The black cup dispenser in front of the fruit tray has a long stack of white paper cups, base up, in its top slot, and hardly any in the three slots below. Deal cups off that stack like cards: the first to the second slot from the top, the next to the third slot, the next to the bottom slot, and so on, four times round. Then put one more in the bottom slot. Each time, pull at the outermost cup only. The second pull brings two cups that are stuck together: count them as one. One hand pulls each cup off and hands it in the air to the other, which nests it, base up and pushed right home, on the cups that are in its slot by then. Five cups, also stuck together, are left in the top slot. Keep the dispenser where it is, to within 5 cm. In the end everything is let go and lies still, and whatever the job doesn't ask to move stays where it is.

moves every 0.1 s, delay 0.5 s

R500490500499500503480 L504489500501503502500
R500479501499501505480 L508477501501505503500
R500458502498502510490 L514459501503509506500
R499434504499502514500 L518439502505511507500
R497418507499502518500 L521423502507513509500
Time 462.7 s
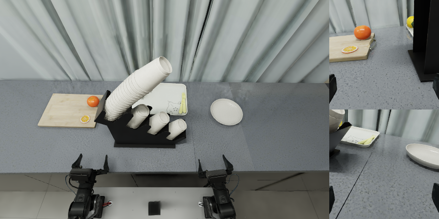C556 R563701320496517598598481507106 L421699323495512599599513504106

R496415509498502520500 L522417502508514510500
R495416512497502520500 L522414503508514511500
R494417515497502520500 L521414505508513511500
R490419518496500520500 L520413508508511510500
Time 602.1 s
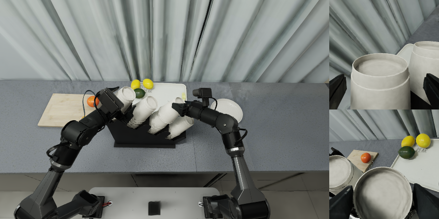C556 R518649360435543562575547547062 L469629356543530585566553448085

R497499497 L499488497504500498500
R497499497 L499488496504500498500
R498500497 L499490496503500498500
R498500497 L499491496
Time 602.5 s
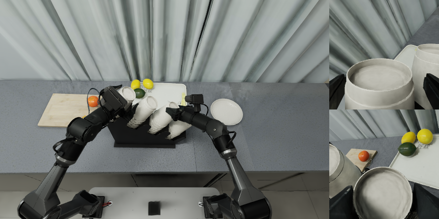C556 R513656361435542564575547546062 L471630358543530585567554448085

R498500497 L499493496
R498499498 L499495497
R498500498 L500498498
R499500498
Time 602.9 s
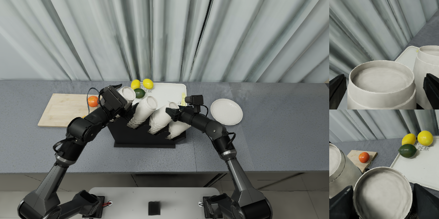C556 R513656361435541564575546547062 L471629359543528586567554449085

hold
hold
hold
R499500499499500500530 L500501500500500501470
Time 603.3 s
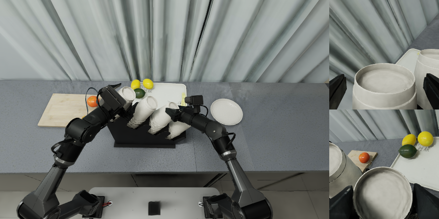C556 R513656361435540565575546547062 L471627358543526586568554450085

R499500499499500500530 L500501500500500500470
R501500500499500500520 L500501500500500500484
R502499501 L500501500499500500491
R504499502 L500501500499500501492
R503499502 L500501500500500501492
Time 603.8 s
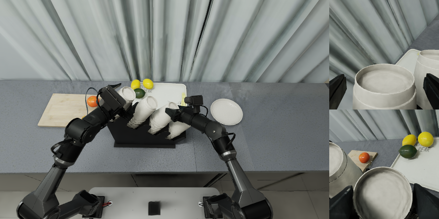C556 R513656360435540565576545548067 L471626357543526586568554450078

R503499502
R504495501
R507491500
R512487494 L501499500
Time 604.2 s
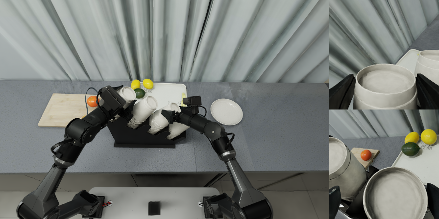C556 R511657359434541563575545548091 L471626357543526586568554450064

R517485488 L502497500
R519490478 L508491500499500504490
R519496471 L513487501499500507490
R513501476 L516491502499499512490
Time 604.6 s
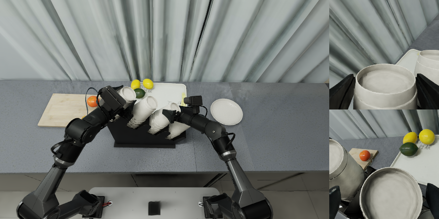C556 R513657360435542563575546547091 L471626357543526586568554450064

R506503485 L516496503500499516490
R501502494 L512502504499498515490
R499502498 L508504504499498512490
R498501499 L503504503499498507490
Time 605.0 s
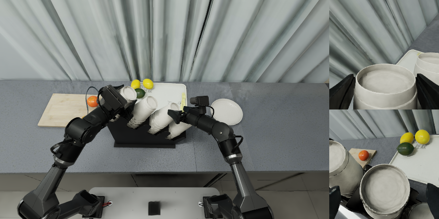C556 R519654356436542564576545546091 L473624357543527586566556450064

R498501499 L500503502500499504490
R498501499 L498502502
R498501499 L498502502
L498502502
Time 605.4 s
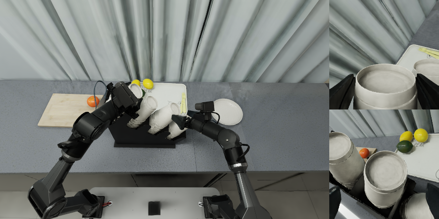C556 R522654351436541565576544547091 L479622357540532586557565450064

L498502502
L498502502
L498502502
L498502501
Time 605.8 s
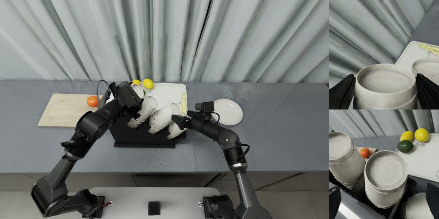C556 R521654351435541564576545547091 L480622357538534586555567450064

L498502501
L499502501
L499502501
L499502501
L499502501
hold
L500501500499499501526
L500501500499499501526
L500501500499500500518
L503497498
L503496498
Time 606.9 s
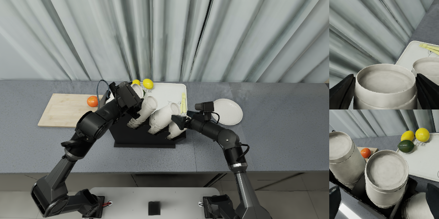C556 R521654351435541564575545548091 L479622357538534586554567450063

L502496498
L502496498
L501497499500502497500
L499499499500503497500
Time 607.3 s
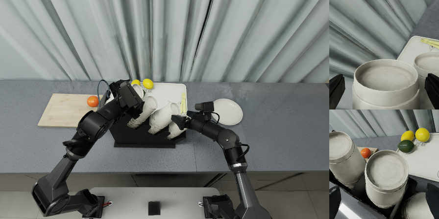C556 R521654351435541564575545548091 L479624358535536587553569450088

L497502499500507497500
L494505498499510496500
L493507497499513495500
L493508497498515494500
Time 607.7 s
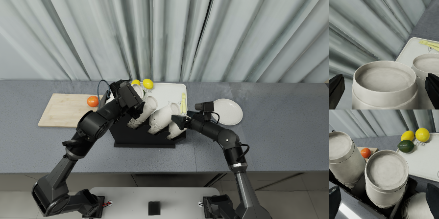C556 R521654351435541564575545548091 L479624357537535586553568449088

L496507496498515494500
L498505495499514494500
L501503494499511494500
L503503494498509495500
